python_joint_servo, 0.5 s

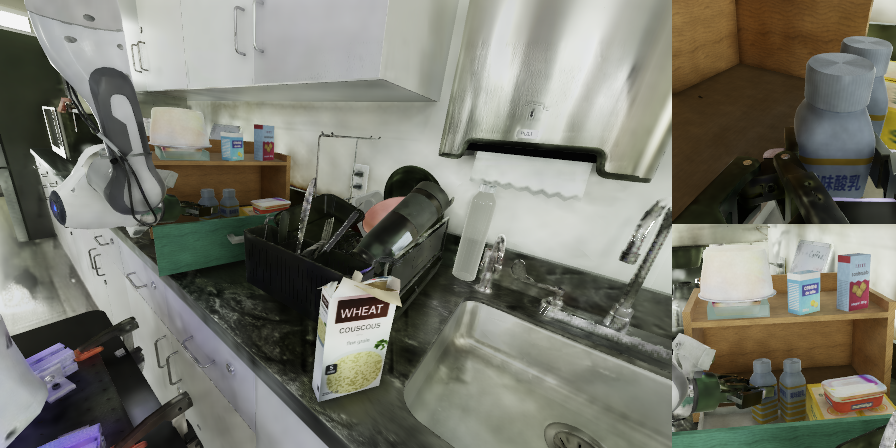R joints 3 16 39 -153 -148 111 -20, 474 304 99, 95 23 -20, 23 -97 2, 47. Camera 91 -488 352, 75 58 -32, 63 -77 9
arm.servo_j([0.047, 0.272, 0.689, -2.665, -2.582, 1.937, -0.343])
arm.gripper.move(0.047)

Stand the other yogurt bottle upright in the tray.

arm.servo_j([0.037, 0.267, 0.693, -2.664, -2.587, 1.955, -0.329])
arm.gripper.move(0.007)
